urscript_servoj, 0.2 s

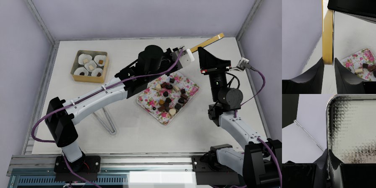R joints 9 63 26 73 -3 61, 328 -210 379, 79 19 58, 60 -39 -70, 2. L joints -55 99 92 -1 -2 30, 334 -134 332, 59 -79 -16, -74 -45 -50, 17. Camera -171 0 948, 49 2 -87, 0 -100 -2
servoj([0.1627, 1.0996, 0.4550, 1.2701, -0.0568, 1.0641]) # right
rq_move(250) # right
servoj([-0.9588, 1.7352, 1.5990, -0.0175, -0.0265, 0.5198]) # left
rq_move(205) # left

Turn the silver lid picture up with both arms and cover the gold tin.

servoj([0.1624, 1.1032, 0.4660, 1.2991, -0.0775, 1.0827]) # right
rq_move(255) # right
servoj([-0.9648, 1.7111, 1.6151, -0.0712, 0.0003, 0.5339]) # left
rq_move(255) # left
